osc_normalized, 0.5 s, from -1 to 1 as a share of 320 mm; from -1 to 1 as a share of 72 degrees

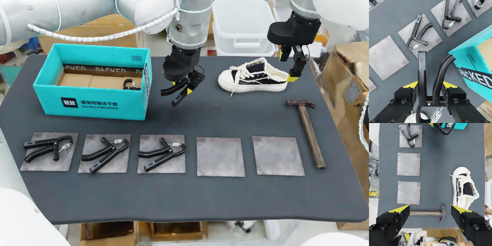R 839 -336 249, 1 1 -100, 100 1 1, 85. L 856 -32 159, 9 4 -100, 59 80 8, 46. Camera 141 -4 849, 63 -3 -77, -2 -100 2

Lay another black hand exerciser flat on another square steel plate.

[0.000, 0.000, 0.000, 0.000, 0.000, 0.000, -1.00, -0.477, -0.318, -0.282, -0.018, 0.063, -0.273, 1.00]
